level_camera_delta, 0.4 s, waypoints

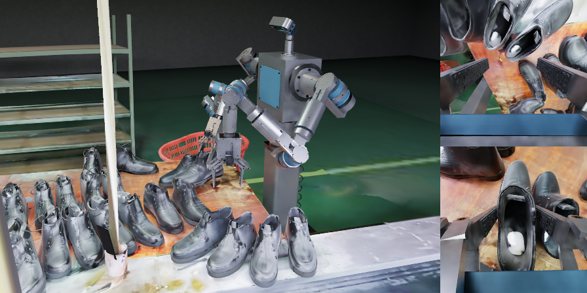R -83 747 1851, -35 89 -29, -66 -1 75, 65. L 26 655 1363, -2 98 17, -100 -1 -9, 91. Camera 887, 0 34 94, 100 0 0

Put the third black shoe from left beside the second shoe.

R553496493499467500459 L500500500500500500502
